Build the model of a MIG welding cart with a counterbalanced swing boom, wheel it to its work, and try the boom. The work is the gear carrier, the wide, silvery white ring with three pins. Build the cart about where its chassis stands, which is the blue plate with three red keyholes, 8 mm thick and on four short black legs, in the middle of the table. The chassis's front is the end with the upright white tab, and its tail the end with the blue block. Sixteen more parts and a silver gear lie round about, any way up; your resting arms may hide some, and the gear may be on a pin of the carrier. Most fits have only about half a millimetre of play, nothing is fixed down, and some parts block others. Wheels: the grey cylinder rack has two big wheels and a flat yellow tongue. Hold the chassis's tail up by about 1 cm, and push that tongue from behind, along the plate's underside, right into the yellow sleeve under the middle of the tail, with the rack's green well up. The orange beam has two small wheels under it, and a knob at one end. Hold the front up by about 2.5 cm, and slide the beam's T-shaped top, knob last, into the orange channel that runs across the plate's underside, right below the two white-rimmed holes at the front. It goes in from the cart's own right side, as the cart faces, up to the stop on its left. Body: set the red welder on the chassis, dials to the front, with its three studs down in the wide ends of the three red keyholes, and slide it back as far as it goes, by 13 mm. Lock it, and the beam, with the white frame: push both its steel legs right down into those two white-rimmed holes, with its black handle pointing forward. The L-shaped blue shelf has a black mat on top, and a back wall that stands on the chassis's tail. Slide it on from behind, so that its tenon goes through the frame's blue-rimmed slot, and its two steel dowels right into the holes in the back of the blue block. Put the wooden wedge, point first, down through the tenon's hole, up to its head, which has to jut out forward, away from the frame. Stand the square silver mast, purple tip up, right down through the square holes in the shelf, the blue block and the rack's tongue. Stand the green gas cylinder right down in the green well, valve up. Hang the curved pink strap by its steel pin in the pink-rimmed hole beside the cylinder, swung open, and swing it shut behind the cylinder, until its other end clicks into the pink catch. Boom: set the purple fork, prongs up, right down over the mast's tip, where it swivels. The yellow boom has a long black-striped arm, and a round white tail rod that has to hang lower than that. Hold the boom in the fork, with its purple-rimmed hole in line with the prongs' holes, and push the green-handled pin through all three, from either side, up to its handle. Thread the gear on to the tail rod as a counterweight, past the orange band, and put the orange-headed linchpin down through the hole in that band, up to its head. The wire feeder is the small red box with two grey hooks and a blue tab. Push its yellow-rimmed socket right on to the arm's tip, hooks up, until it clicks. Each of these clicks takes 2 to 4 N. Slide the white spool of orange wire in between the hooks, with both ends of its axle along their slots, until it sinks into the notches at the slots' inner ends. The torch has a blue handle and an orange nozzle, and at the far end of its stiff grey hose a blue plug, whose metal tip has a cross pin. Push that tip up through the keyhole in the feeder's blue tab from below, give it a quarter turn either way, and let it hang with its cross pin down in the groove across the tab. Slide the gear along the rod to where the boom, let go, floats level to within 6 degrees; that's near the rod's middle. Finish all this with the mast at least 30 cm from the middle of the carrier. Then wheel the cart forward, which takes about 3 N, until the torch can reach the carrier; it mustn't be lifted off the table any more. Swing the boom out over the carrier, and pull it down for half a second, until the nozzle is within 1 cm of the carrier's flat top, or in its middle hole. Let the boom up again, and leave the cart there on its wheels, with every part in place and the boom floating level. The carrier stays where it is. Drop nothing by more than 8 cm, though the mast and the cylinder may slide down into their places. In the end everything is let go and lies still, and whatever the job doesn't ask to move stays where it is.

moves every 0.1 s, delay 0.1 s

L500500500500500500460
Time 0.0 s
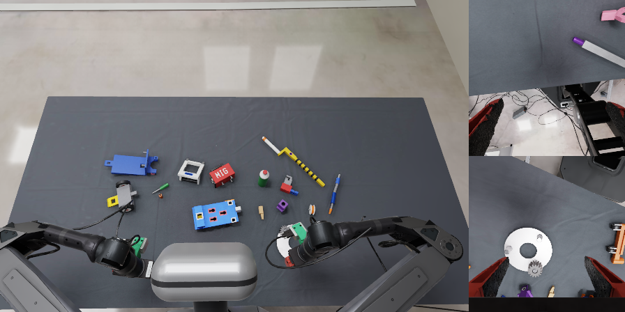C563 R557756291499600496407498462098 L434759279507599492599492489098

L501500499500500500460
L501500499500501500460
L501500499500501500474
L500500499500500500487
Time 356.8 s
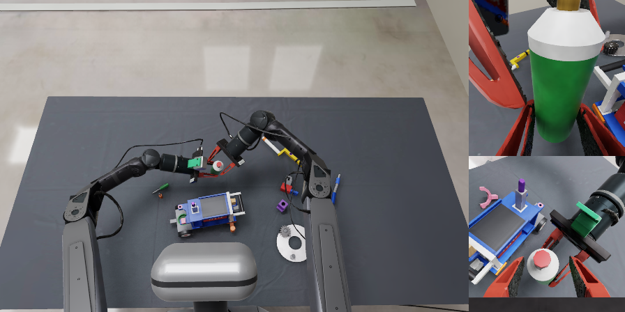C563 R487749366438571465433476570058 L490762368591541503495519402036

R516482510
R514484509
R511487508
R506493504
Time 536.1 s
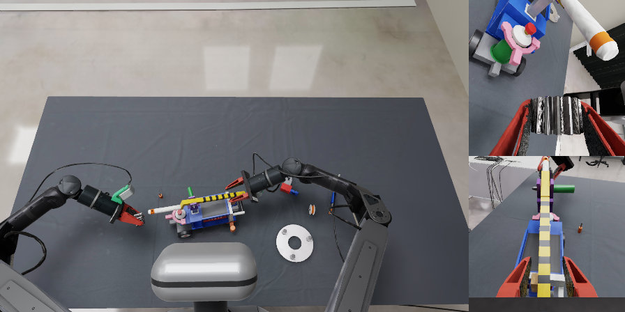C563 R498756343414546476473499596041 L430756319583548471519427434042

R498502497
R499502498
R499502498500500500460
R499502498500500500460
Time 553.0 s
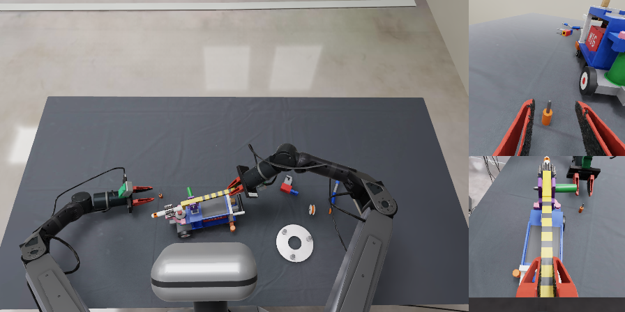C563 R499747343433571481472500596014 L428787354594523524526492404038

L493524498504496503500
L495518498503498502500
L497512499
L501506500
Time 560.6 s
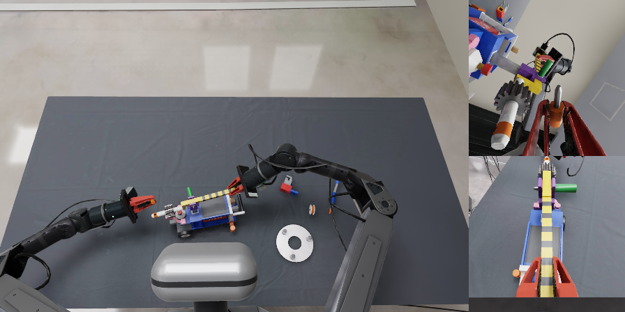C563 R499747343433571481472500596014 L441745334596488525476419553012

L500492492483503492490
L500493492483503492490
L500493492483503492490
L500493491483503492490
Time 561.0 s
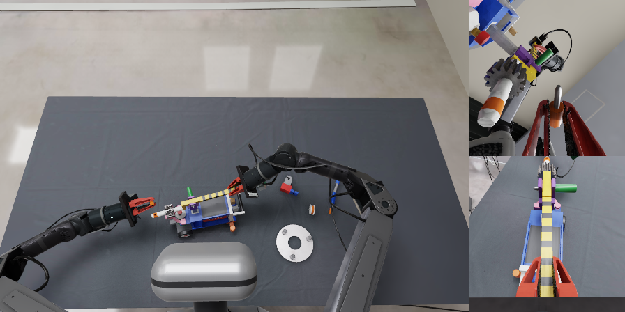C563 R499747343433571481472500596014 L441742332595484525470437572012

L500493492483503492490
L500494492483503492490
L500495492483503492490
L500495492483504492490
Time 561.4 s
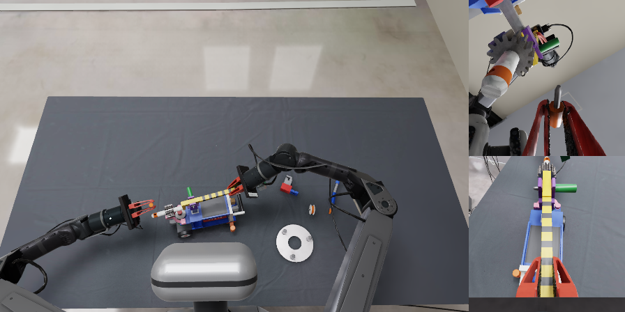C563 R499747343433571481472500596014 L442740329594480526468461586012

L500495492483504492490
L500497494488503494490
L500499495492502496490
L500499496494501496490
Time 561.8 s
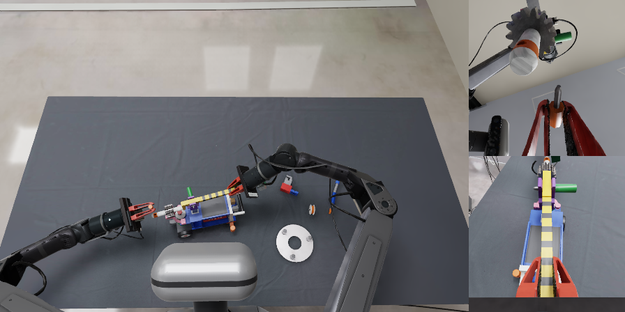C563 R499747343433571481472500596014 L442738327594477526470481593012

L500498496494501496490
L500499496493502496490
L499499497495501497490
L500500497495501498490
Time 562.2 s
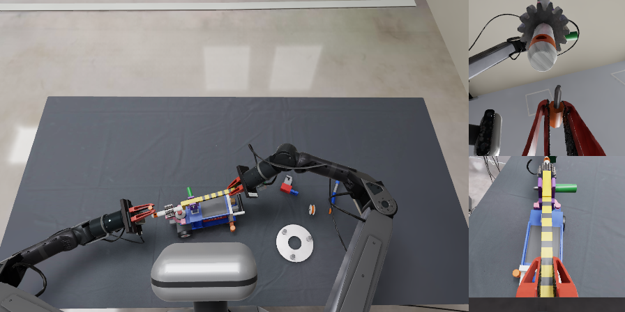C563 R499747343433571481472500596014 L442738326593475526471491595012

L500500497494502497490
L500500497494502497490
L500500498496501498490
hold
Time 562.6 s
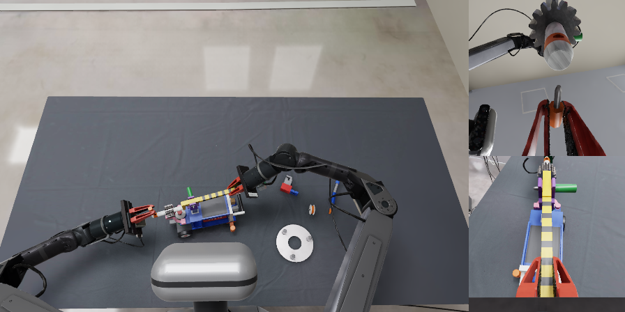C563 R499747343433571481472500596014 L442738325593474526472498596012

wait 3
L500501499
L500502499
L500503499
L500503500
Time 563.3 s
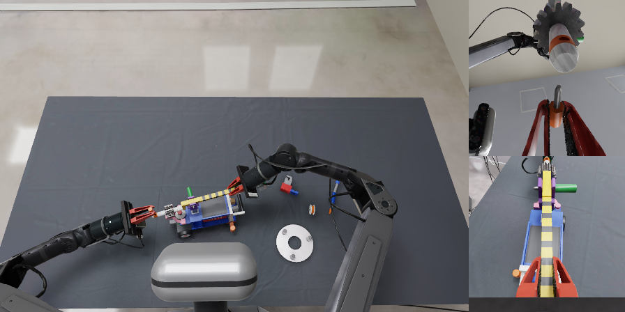C563 R499747343433571481472500596014 L442738324593473526473500596012

L500503500
L501503500
L500504501
L500504501
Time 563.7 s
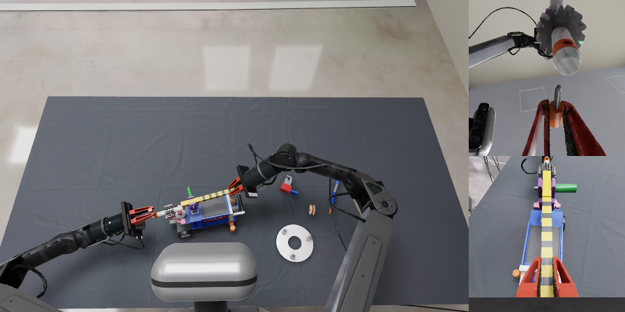C563 R499747343433571481472500596014 L442739324593473527473501596012

L501503500
L502503500
L502503500
L502503500
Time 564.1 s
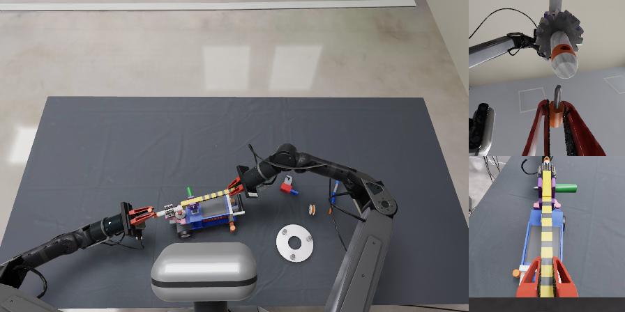C563 R499747343433571481472500596014 L442740324593473527472501596012

L502503500
L501503500
L501503500
L501502501
